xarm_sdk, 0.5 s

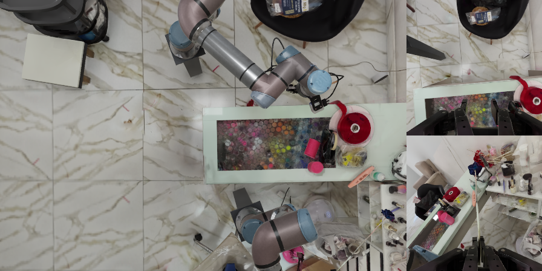R 258 -734 296, 46 54 -71, 29 -84 -46, 6. L 366 44 402, 0 0 -100, 91 -42 0, 43. Camera 0 10 1981, -4 0 -100, 94 -35 -4
right.set_servo_cartesian([257.5, -733.8, 295.7, -147.1, -32.9, -0.4])
right.set_gripper_position(58)
left.set_servo_cartesian([366.4, 44.2, 402.0, 179.9, 0.0, 65.4])
left.set_gripper_position(421)

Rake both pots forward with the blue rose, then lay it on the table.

right.set_servo_cartesian([251.9, -739.7, 297.4, -147.6, -32.8, -1.3])
right.set_gripper_position(0)
left.set_servo_cartesian([366.3, 44.5, 402.2, 179.9, 0.0, 65.4])
left.set_gripper_position(425)
